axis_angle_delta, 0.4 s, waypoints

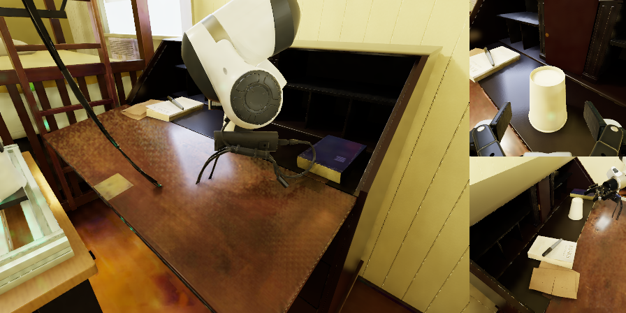R 530 -248 113, 66 69 -30, 73 -69 -1, 89. Camera 60 -676 292, 65 60 -47, 69 -73 1

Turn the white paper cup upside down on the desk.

done
